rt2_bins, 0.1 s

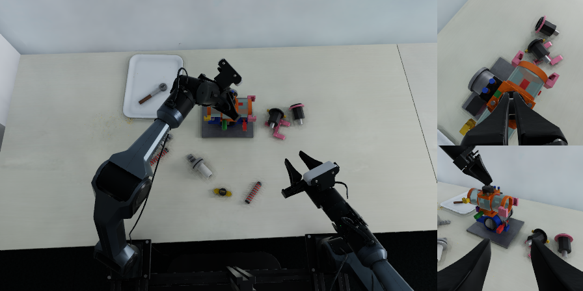R 232 -182 207, 87 42 -25, 43 -90 -1, 41. L 426 -15 203, 36 -49 -79, -81 -59 0, 8. Camera -5 42 993, 34 -2 -94, -3 -100 1

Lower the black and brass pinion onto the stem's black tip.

0 128 128 128 128 128 128 148 128 128 126 128 129 128 255
